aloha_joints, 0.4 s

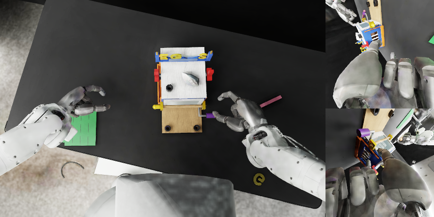R joints 100 -44 -57 93 -44 -44 11, 430 -105 108, 8 72 -69, -99 14 3, 40, tips -49 -71 199, -46 -120 200, -24 -78 96, -5 -82 91, 16 -87 80. L joints 15 -69 41 100 -51 -15 -6, 356 283 105, 17 -75 -63, 66 57 -49, 50, tips -50 66 199, -49 125 199, -25 77 99, -5 79 94, 14 83 85. Camera 245 48 1012, 15 4 -99, 24 -97 0
[0.255, -1.208, 0.712, 1.742, -0.896, -0.256, -0.100, 0.53, -0.050, 0.066, 0.199, -0.049, 0.125, 0.199, -0.025, 0.077, 0.099, -0.005, 0.079, 0.094, 0.014, 0.083, 0.085, 1.747, -0.761, -0.992, 1.626, -0.773, -0.761, 0.199, 0.43, -0.049, -0.071, 0.199, -0.046, -0.120, 0.200, -0.024, -0.078, 0.096, -0.005, -0.082, 0.091, 0.016, -0.087, 0.080]

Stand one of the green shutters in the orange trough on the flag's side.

[-0.079, -1.064, 0.914, 1.754, -1.260, -0.602, -0.278, 0.55, -0.049, 0.067, 0.199, -0.048, 0.125, 0.199, -0.025, 0.077, 0.099, -0.005, 0.079, 0.094, 0.014, 0.083, 0.085, 1.747, -0.761, -0.992, 1.626, -0.773, -0.761, 0.199, 0.46, -0.049, -0.072, 0.199, -0.046, -0.119, 0.199, -0.024, -0.078, 0.096, -0.005, -0.082, 0.091, 0.016, -0.087, 0.080]
